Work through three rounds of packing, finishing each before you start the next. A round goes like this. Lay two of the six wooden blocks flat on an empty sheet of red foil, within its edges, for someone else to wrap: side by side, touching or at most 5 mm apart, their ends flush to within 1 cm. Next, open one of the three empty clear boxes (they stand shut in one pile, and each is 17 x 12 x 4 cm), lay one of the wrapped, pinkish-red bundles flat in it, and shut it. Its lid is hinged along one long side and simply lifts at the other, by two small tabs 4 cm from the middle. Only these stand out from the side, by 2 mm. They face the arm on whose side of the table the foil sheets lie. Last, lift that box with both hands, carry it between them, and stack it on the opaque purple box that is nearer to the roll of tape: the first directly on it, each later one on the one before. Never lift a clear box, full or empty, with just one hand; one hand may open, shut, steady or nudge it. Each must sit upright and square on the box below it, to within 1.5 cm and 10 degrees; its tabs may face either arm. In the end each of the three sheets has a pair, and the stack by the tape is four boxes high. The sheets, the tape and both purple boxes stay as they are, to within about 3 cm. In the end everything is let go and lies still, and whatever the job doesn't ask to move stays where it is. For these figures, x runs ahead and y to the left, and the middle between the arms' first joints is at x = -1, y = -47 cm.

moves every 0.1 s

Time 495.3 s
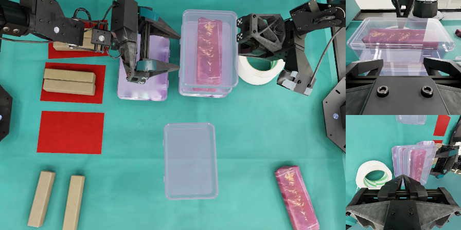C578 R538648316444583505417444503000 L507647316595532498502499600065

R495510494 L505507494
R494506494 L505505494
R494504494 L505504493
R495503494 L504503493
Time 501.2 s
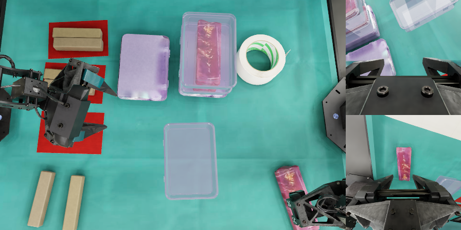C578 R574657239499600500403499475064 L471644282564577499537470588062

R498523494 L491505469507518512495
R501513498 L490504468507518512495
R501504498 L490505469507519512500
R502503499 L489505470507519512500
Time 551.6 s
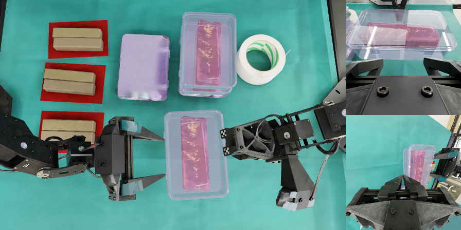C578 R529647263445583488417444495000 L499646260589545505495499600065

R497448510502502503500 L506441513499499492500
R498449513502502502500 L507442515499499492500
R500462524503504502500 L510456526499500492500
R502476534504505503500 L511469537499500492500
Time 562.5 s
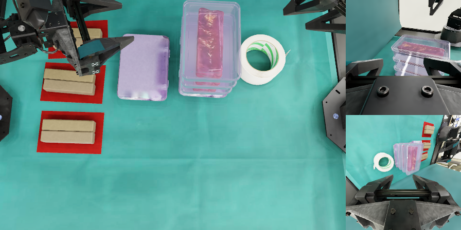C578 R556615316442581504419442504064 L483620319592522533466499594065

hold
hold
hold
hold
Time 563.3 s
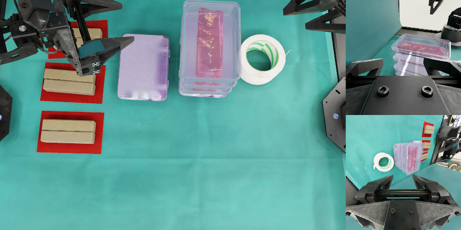C578 R556615316442581504419442504064 L483620319592522533466499594065

hold
hold
hold
hold
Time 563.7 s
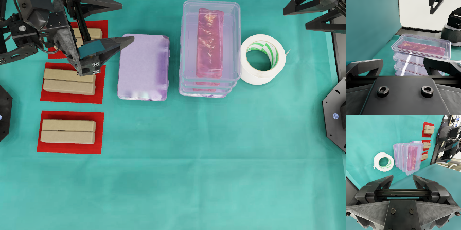C578 R556615316442581504419442504064 L483620319592522533466499594065

done
